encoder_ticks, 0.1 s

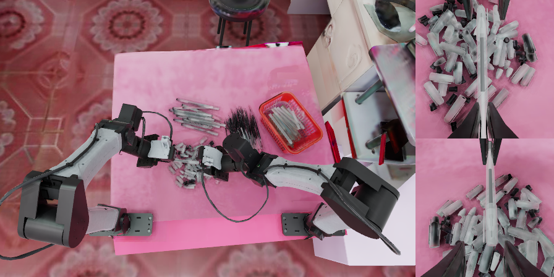R joints 53 97 38 17 -25 -20, 184 52 59, 7 80 -60, 100 -9 -1, 36. L joints -10 86 45 -48 38 86, 205 167 67, -10 -61 -79, -99 12 3, 8. Camera 0 40 862, 33 -1 -94, 0 -100 1
2650,3148,2483,2240,1761,1820,36,1933,3023,2557,1498,2483,3026,8

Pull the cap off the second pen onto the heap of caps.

2660,3165,2502,2256,1786,1844,36,1938,3007,2555,1492,2472,3035,0
